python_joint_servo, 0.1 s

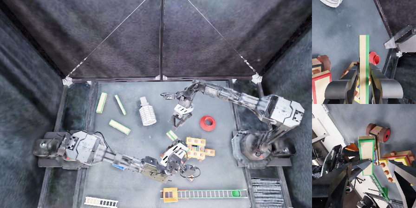R joints -32 7 8 45 80 -2, 72 -67 197, -60 34 -72, 53 -51 -68, 59. L joints -17 32 -15 52 75 9, 12 -67 154, 71 -30 -63, 43 -53 73, 15. Camera -188 18 1056, 40 2 -92, 0 -100 -2
right.servo_j([-0.566, 0.123, 0.147, 0.780, 1.395, -0.040])
right.gripper.move(0.059)
left.servo_j([-0.293, 0.557, -0.258, 0.910, 1.304, 0.157])
left.gripper.move(0.015)

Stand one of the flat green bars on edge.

right.servo_j([-0.531, 0.123, 0.202, 0.790, 1.332, -0.044])
left.gripper.move(0.000)
